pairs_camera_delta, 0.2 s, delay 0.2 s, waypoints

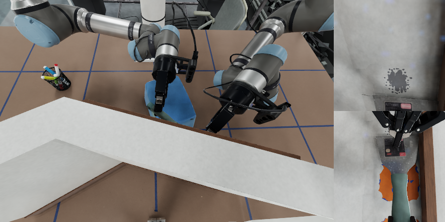R -23 -3 385, -12 90 -42, 5 -42 -91, 27. L 97 73 361, -66 74 -14, -10 -26 -96, 1. Camera 703, 5 -42 -91

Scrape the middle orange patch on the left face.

R: position x=-18 y=-6 z=+4 rotation rx=+0.6 ry=-0.4 rz=+0.0 grip=-27 | L: position x=-20 y=-6 z=+2 rotation rx=-0.1 ry=+0.0 rz=+0.1 grip=+1
